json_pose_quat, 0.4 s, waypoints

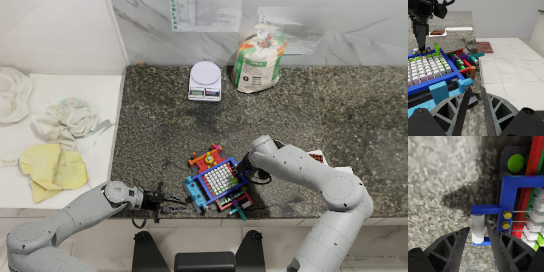R 498 -191 48, 22 12 -97, -47 88 0, 28. L 324 61 92, -5 -92 -38, -100 5 1, 19. Camera 8 12 1236, 47 -2 -88, -2 -100 2
{"right": {"position": [0.498, -0.191, 0.048], "rotation": [0.124, -0.242, 0.962, 0.031], "gripper": 0.028}, "left": {"position": [0.324, 0.061, 0.092], "rotation": [0.405, 0.577, -0.599, 0.381], "gripper": 0.019}}

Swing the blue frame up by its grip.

{"right": {"position": [0.500, -0.191, 0.041], "gripper": 0.005}, "left": {"position": [0.329, 0.110, 0.112], "rotation": [0.401, 0.578, -0.598, 0.384]}}
